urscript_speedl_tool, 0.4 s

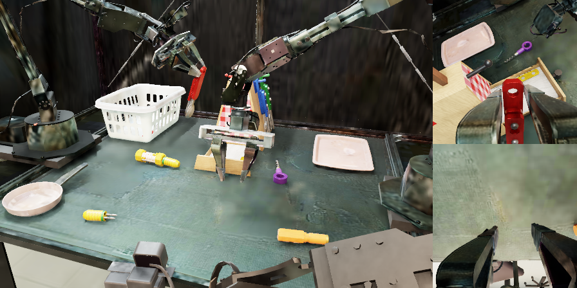R 33 355 655, -9 97 -24, 95 0 -31, 35. L -45 194 930, 78 50 -39, -54 23 -81, 22. Camera 432, 0 40 92, 100 0 0

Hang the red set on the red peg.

speedl(in_tool([0.000, 0.000, 0.000, 0.00, 0.00, 0.00]), a=5) # right
rq_move(108) # right
speedl(in_tool([-0.053, -0.103, -0.019, 0.15, 0.16, -0.22]), a=5) # left
rq_move(255) # left
